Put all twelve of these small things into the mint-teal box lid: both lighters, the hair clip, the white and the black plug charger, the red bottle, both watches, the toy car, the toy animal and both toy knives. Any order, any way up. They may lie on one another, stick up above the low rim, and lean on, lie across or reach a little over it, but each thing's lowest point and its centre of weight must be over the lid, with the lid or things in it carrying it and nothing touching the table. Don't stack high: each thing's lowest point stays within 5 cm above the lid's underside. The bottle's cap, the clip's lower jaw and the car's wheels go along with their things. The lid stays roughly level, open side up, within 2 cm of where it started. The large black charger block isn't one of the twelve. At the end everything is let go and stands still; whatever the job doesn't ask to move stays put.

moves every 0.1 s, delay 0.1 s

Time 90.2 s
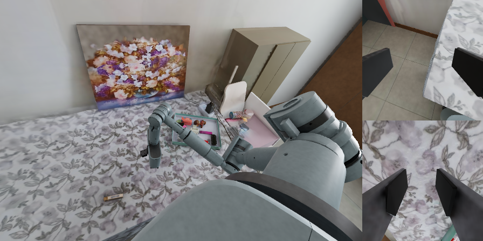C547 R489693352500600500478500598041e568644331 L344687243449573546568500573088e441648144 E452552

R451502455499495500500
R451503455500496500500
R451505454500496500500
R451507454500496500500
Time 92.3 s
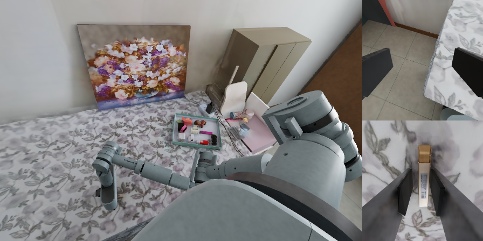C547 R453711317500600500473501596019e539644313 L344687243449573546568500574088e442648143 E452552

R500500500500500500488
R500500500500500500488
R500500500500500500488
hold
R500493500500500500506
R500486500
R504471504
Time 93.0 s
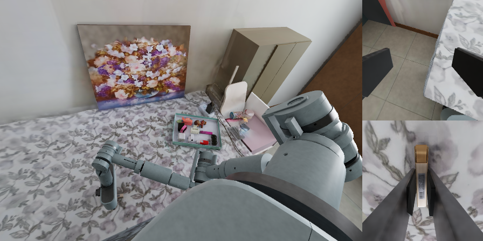C547 R453709317501600500473500596013e539644313 L344687243449573546568500574088e442648143 E452552

R507459507500501501500
R517462518500502501500
R528470527500502500500
R539484537501503500500
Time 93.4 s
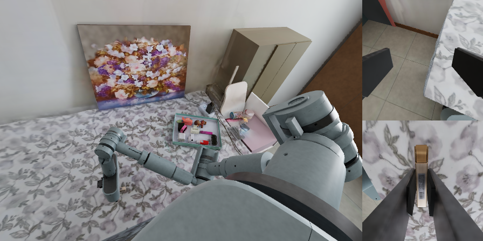C548 R458694321500600499474501597014e541643317 L344687243449573546568500574088e441648143 E452552

R545494542501504500500
R549500544500504500500
R549501544500504500500
R550501544500505500500
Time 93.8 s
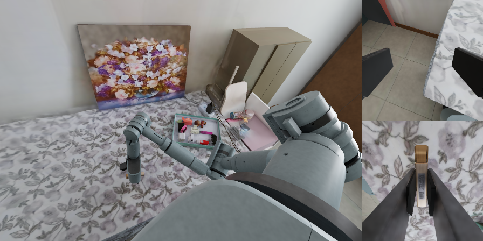C547 R476691339499600500479500598014e556645326 L344687243449573546568500573088e441648144 E452552

R550501544500505500500
R550501544500505499500
R550501544500505499500
R550500544501505500500
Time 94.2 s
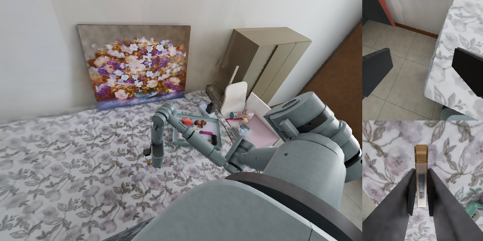C547 R497691357500600499486501599014e575643333 L344687243449573546568500573088e441648144 E452552

R550500544501505500500
R550501543500505499500
R550501543500505499500
R550500543500504500500
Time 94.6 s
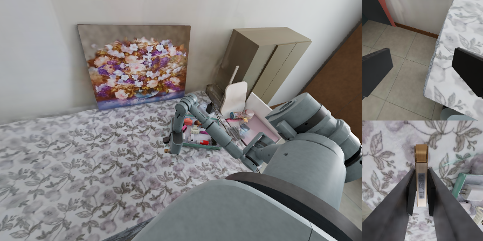C547 R517691375500600499493501600014e591639338 L344687243449573546568500573088e441648144 E452552

R550500543500504500500
R551500543500505499500
R551500543500504499500
R550500543500504499500
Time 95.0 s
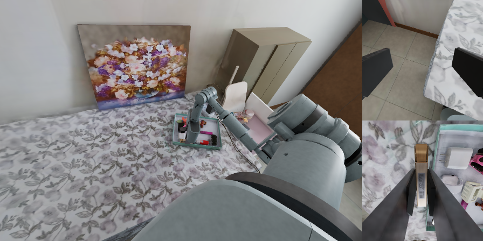C547 R538692393500600499498501600014e605632342 L344687243449573546568500573088e441648144 E452552

R550500543500504499500
R546505540
R543510537500502500500
R528520523
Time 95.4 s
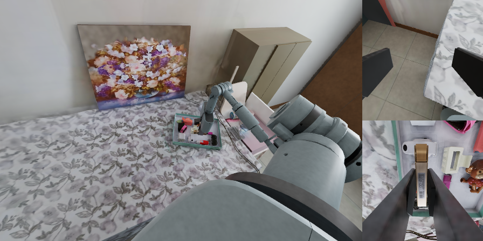C547 R557693410500600499502501600014e614625346 L344687243449573546568500573088e441648144 E452552

R515527512
R505531503
R501531500
R500522498
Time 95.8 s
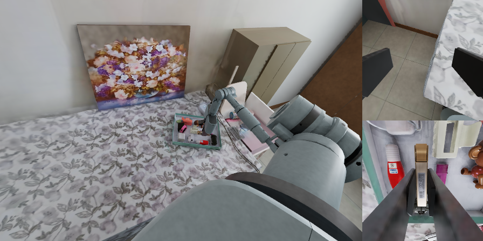C547 R563704416500600499504501600014e615625346 L344687243449573546568500573088e441648144 E452552

R500513498
R500507499500500500514
R500502500500500500510
hold
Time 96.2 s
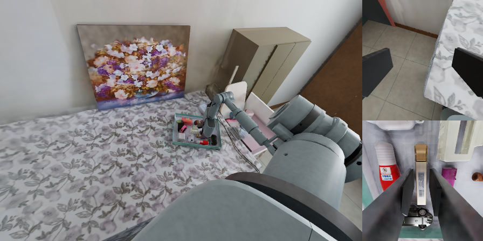C547 R563709415500600499504501600023e613626344 L344687243449573546568500573088e441648144 E452552

hold
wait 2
R500494500
R500487500
R500472501
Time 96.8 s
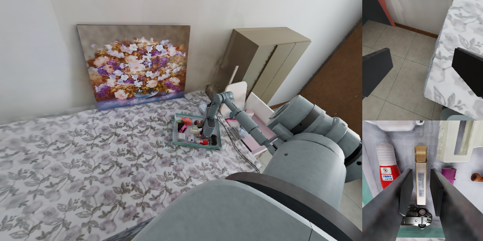C547 R563708415500600500503500600024e614626345 L344687243449573546568500573088e441648144 E452552

R500459501
R492455498501500500504
R484457495
R468468487501500500529
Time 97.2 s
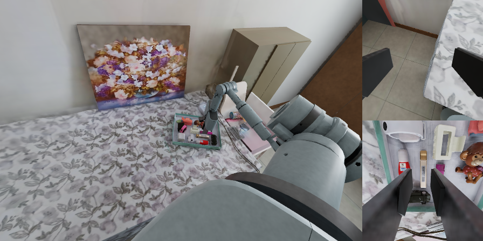C547 R561692414500600499503501600027e615624347 L344687243449573546568500573088e441648144 E452552

R455477481500500500527
R446488477500499501540
R442495477501499501528
R441498474500499501518
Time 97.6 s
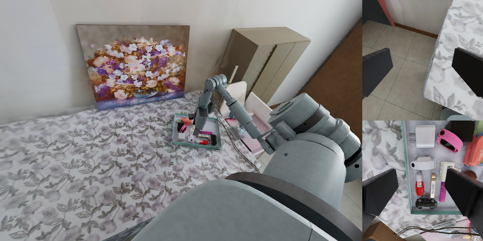C547 R542684406500600500503500600077e605627350 L344687243449573546568500573088e441648144 E452552

R441499475500500501505
R441499475
R441499474
R441499474
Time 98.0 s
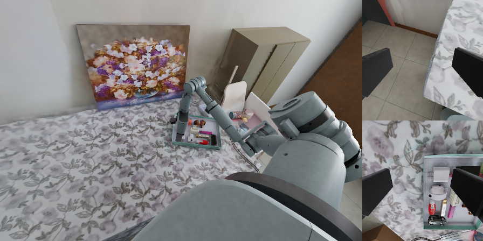C547 R518683395500600500504500600088e587634350 L344687243449573546568500574088e441648143 E452552

R441499474
R447499476
R453499479
R468499486
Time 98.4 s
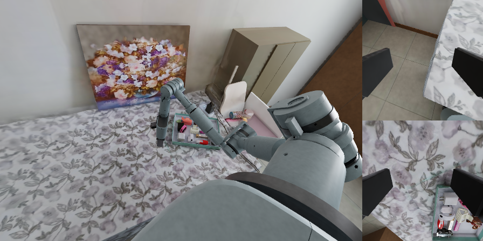C548 R496683385500600500503500600088e569637348 L344687243449573546568500574088e442648143 E452552

R481499491
R492500496
R497499499
hold
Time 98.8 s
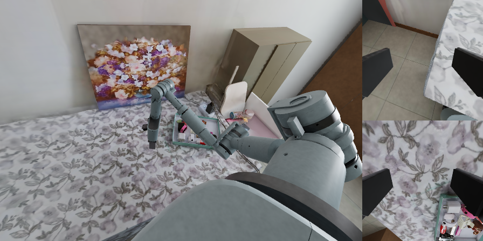C548 R489683382499600500503500600088e562637347 L344687243449573546568500574088e442648143 E452552

hold
hold
hold
hold
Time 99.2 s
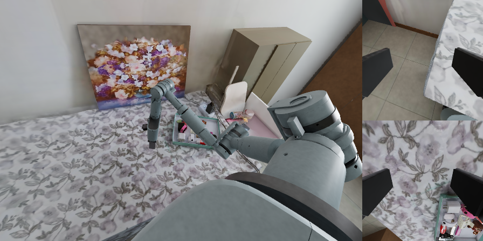C548 R489683382499600500503500600088e562637347 L344687243449573546568500574088e442648143 E452552

hold
hold
hold
hold
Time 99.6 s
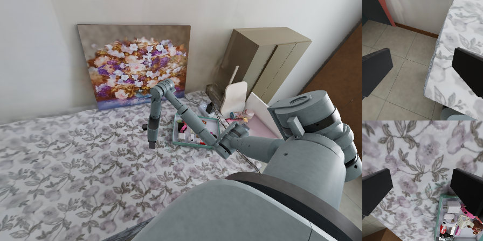C548 R489683382499600500503500600088e562637347 L344687243449573546568500574088e442648143 E452552

hold
hold
hold
hold
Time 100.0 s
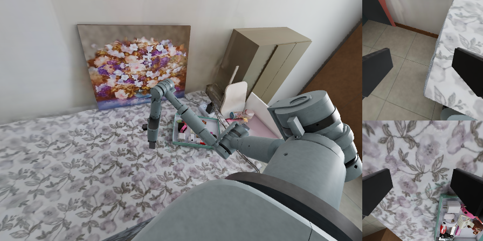C548 R489683382499600500503500600088e562637347 L344687243449573546568500574088e442648143 E452552

done
